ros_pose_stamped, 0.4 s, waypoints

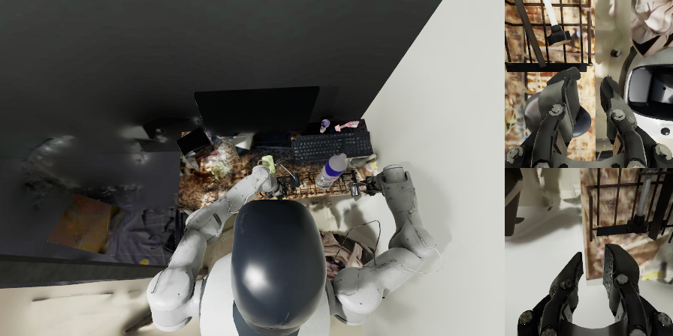R 452 -537 75, 14 12 -98, 98 9 15, 22. L 429 -132 68, -2 -50 -87, -99 -9 7, 20. Camera 63 23 1266, 39 0 -92, -1 -100 -1
right_pose: {position: {x: 0.4517, y: -0.5368, z: 0.0750}, orientation: {x: 0.669, y: 0.737, z: 0.091, w: 0.014}}
right_gripper: {position: 0.0224}
left_pose: {position: {x: 0.4294, y: -0.1322, z: 0.0685}, orientation: {x: 0.719, y: -0.645, z: 0.166, w: 0.198}}
left_gripper: {position: 0.0199}

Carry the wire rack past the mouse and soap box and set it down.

right_pose: {position: {x: 0.4579, y: -0.5324, z: 0.0276}, orientation: {x: 0.670, y: 0.736, z: 0.093, w: 0.012}}
right_gripper: {position: 0.0213}
left_pose: {position: {x: 0.4277, y: -0.1564, z: 0.0254}, orientation: {x: 0.720, y: -0.642, z: 0.156, w: 0.212}}
left_gripper: {position: 0.0208}
